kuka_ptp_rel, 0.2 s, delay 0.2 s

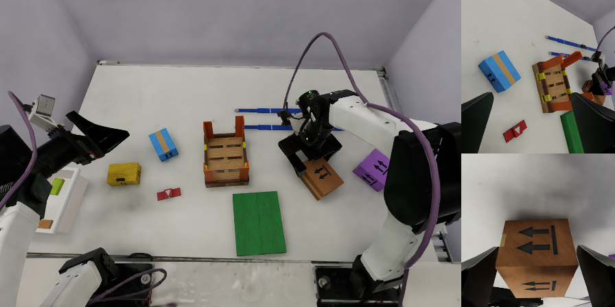R joints 15 113 79 -56 1 -15, 312 -229 40, -1 -1 -100, 52 -86 0, 91. L joints 23 56 37 -9 49 -21, 299 293 212, 84 -45 -30, -17 -74 66, 92. Camera 9 3 706, 45 1 -89, 2 -100 -1

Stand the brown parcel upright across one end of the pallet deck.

R: PTP_REL {A1 0.05, A2 -0.10, A3 0.05, A4 -0.11, A5 0.00, A6 0.05}
R: GRIP(91.7)
L: PTP_REL {A1 0.00, A2 0.00, A3 0.00, A4 -0.07, A5 0.00, A6 0.00}
L: GRIP(92.2)
